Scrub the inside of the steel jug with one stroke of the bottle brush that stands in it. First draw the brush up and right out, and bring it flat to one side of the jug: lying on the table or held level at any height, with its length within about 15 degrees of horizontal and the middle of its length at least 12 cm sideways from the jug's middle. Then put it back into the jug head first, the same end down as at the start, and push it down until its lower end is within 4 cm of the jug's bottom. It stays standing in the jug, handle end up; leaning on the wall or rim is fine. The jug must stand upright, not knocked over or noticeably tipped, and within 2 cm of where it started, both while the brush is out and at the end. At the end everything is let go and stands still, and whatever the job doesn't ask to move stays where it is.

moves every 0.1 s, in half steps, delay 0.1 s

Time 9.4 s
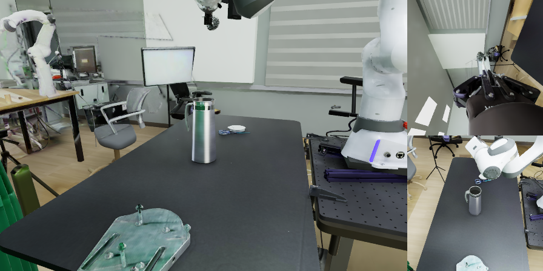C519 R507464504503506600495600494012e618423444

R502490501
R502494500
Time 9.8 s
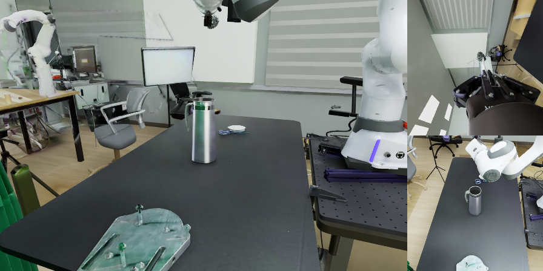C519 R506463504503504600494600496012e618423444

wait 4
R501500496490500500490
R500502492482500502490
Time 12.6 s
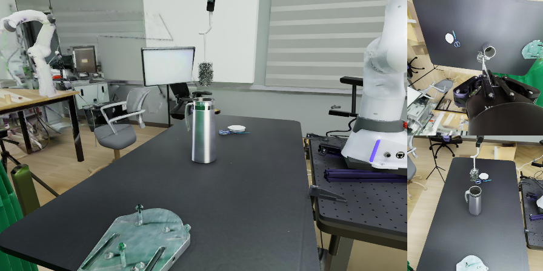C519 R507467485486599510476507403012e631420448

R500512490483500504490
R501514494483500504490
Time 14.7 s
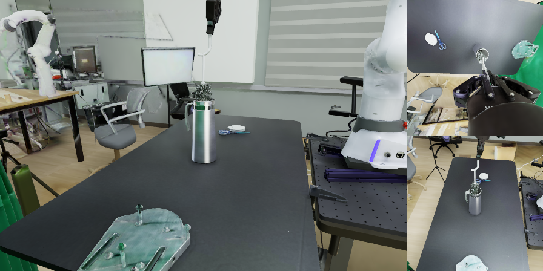C519 R507488481483598494476490404012e633420448

R499546494502500500490
R501550494
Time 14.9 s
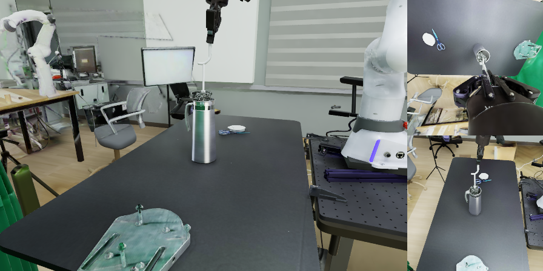C519 R507493480483598494476490404012e633420448

R499548496
R496548499
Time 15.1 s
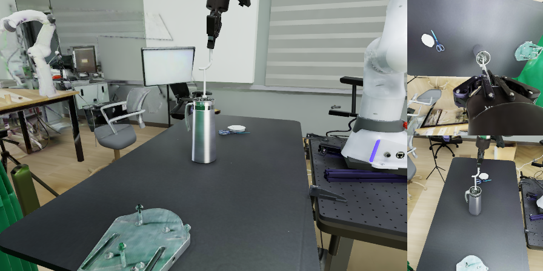C519 R507499480483598495475491403012e633420448

R499552496
R499548496
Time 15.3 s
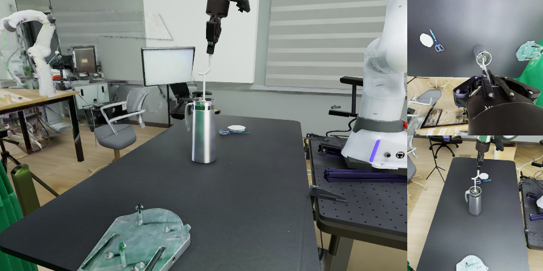C519 R507503480484599495475491404012e632420448

R497550495
R499552494
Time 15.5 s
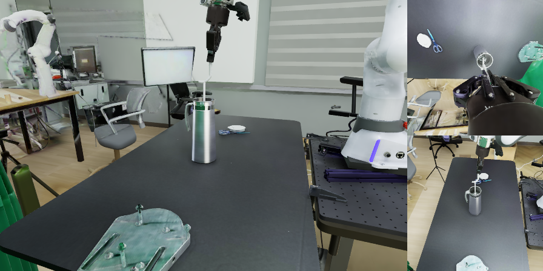C519 R507509479483599495475491404012e631420448

R499546494
R495544497
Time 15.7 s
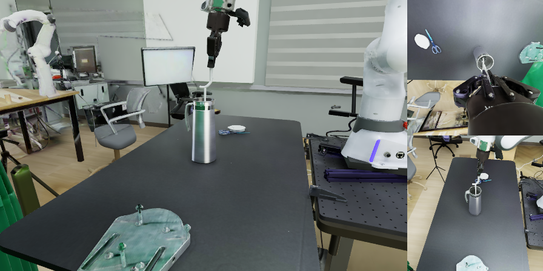C519 R507515479484599495475491404012e631420448

R499538496
R499548494
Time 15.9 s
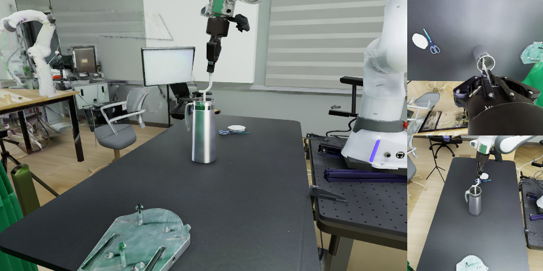C519 R508518478484599495475491404012e629421449

R495528497
R497518497
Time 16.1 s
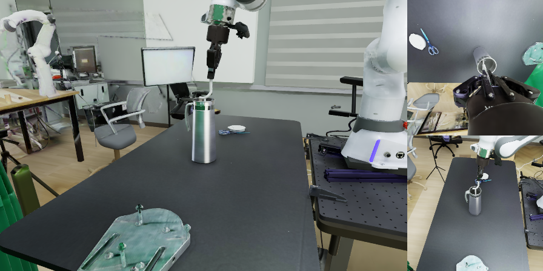C519 R507523478483599495475491403012e628421449

R500518498500498500490
R500526498
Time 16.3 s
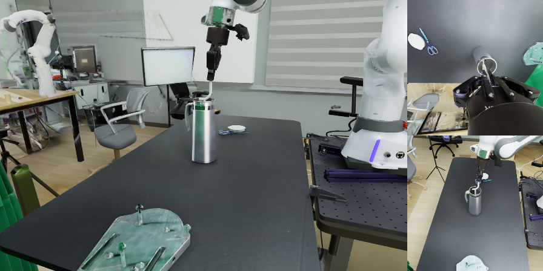C519 R507525478483599495476491403012e628421449

R495520497
R497514497
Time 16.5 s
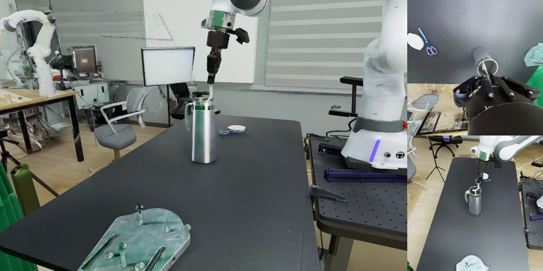C519 R508528478483599495476491403012e627421450

R498512499
R498516499
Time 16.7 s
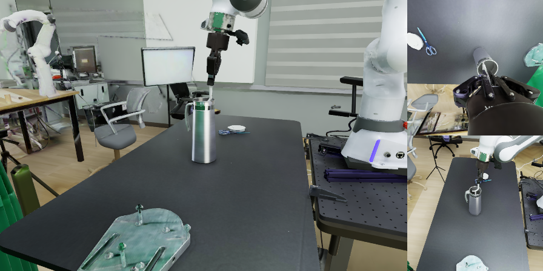C519 R508529477483599495476492403012e626421450

R498516499
R498512499
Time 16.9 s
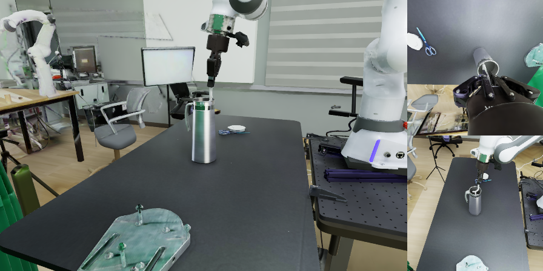C519 R508530477484599496476492403012e626421450

R498504499
hold
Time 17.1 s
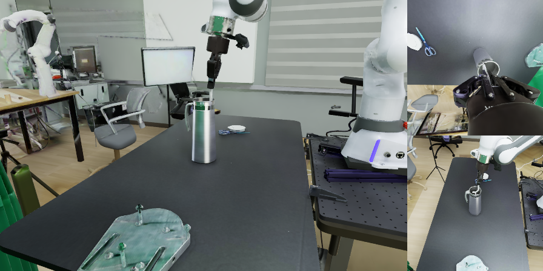C519 R508531477483599496476492403012e625421450

hold
hold
hold
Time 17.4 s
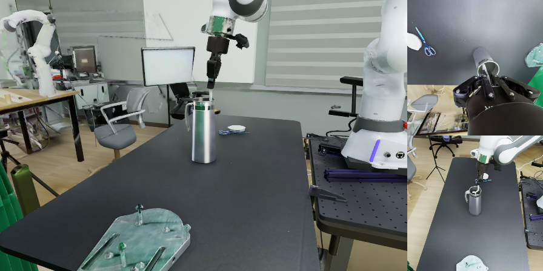C519 R507531477483598495476491403012e625421450

R498502500502500500530
R498500500502500500530
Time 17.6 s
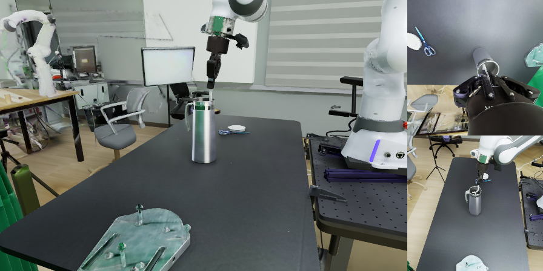C519 R507531477483598495476491403012e625421450

R500500500500502500529
R500500500500502500520
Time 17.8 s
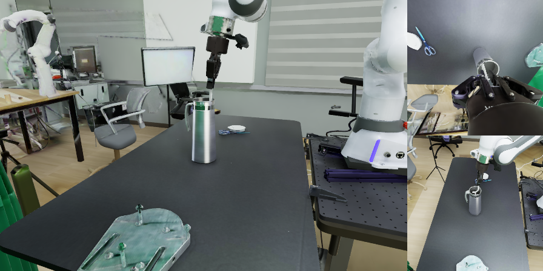C519 R507531477483599496476492403026e625421450

R502502500500500500511
hold
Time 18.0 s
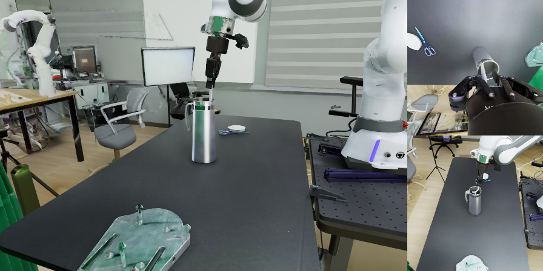C519 R507531477483598496476492403041e625421450

hold
hold
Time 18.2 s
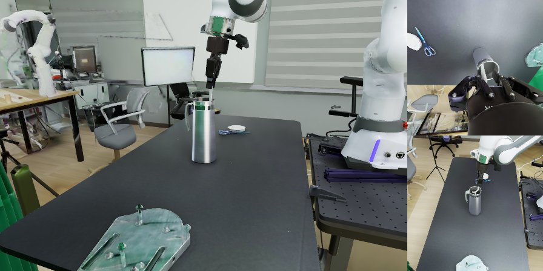C519 R507532477483599496476492403042e625421450

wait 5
R504476501500500500518
R507454502500500500518
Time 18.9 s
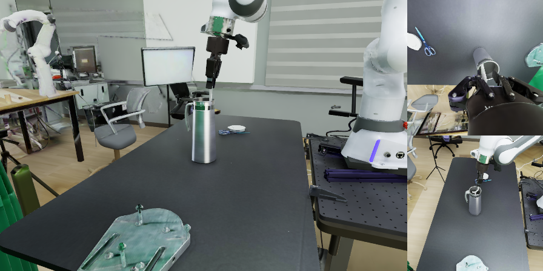C519 R507531477483598496476492403043e626421450

R513424503500500498516
R513414503500500498506
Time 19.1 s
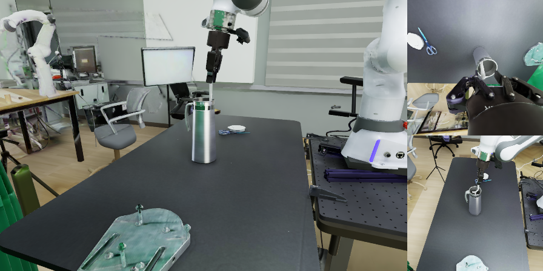C519 R508525477483598496476492403057e629421449

R509410502
R507412502
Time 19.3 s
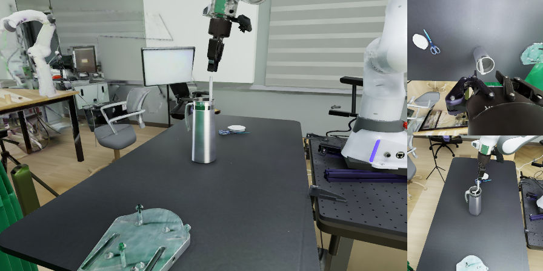C519 R509515477483598496476492403060e632420448

R503450503
R500488502
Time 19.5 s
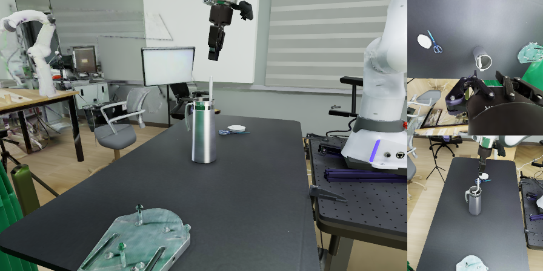C519 R510507478483598496476492403060e635420447

R498510500
R496504501
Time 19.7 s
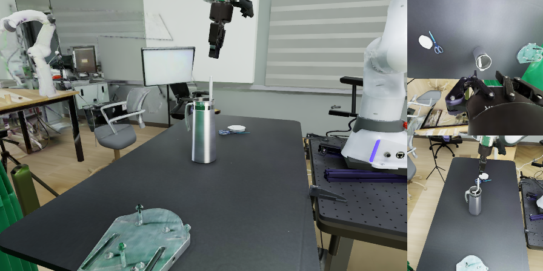C519 R510506478483599496476492403060e635420447

hold
hold
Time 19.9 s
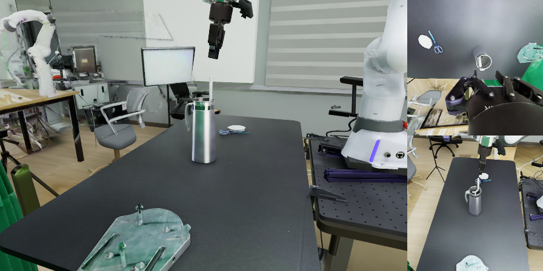C519 R510507478483598496476492403060e635420447

hold
hold
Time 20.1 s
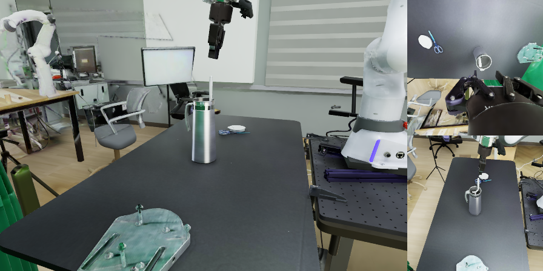C519 R510507478483599496476492403060e635420447

hold
hold
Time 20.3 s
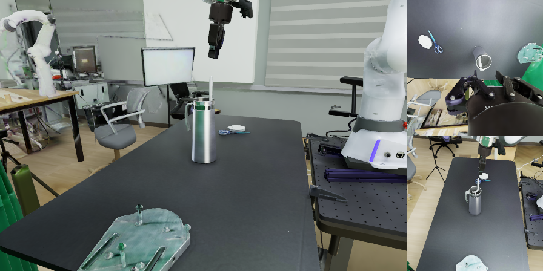C519 R510507478483599496476492403060e635420447

hold
hold
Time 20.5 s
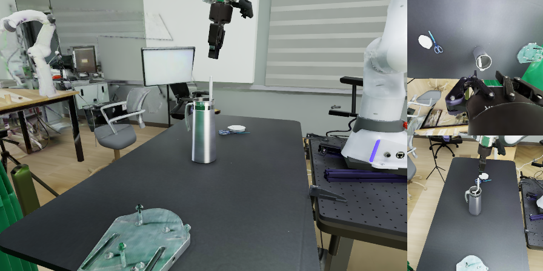C519 R510507478483599496476492403060e635420447

hold
hold
